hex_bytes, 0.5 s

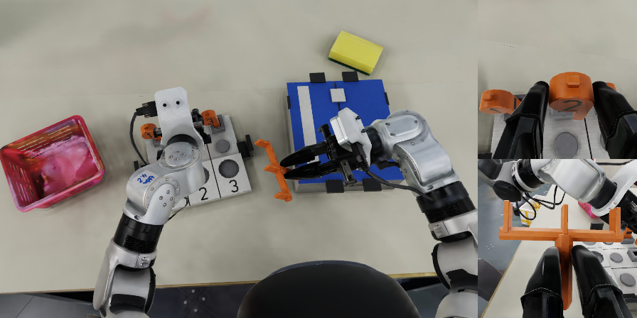R 74 510 214, -96 16 -24, -24 3 97, 14. L -99 581 348, -12 53 84, 99 -4 16, 30. Camera 682, 0 91 41, 100 0 0

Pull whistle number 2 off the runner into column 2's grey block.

800800800800800800FFF7817E08A288A7C97E7FFF
